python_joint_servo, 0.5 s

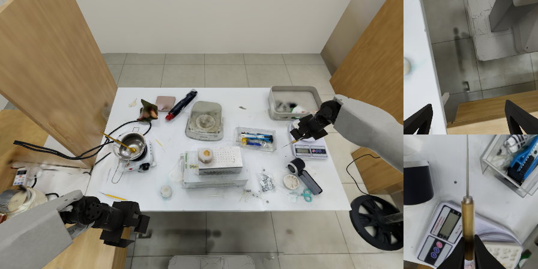R joints -44 -53 65 74 21 8 65, 608 -375 124, 5 11 -99, 90 43 9, 10. L joints -27 73 -16 -127 -8 22 55, 251 268 172, -6 -34 -94, -99 16 1, 74. Torso joints -158. Base. Head 0 58. Camera 160 59 856, 53 0 -85, -1 -100 0
right.servo_j([-0.763, -0.924, 1.132, 1.289, 0.367, 0.144, 1.129])
right.gripper.move(0.010)
left.servo_j([-0.474, 1.272, -0.283, -2.219, -0.142, 0.376, 0.957])
left.gripper.move(0.074)
torso.move(-0.158)
base.move(0.000, 0.000, 0.000)
head.move(0.000, 1.009)

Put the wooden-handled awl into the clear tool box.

right.servo_j([-0.794, -0.820, 1.106, 1.252, 0.339, -0.130, 1.209])
right.gripper.move(0.000)
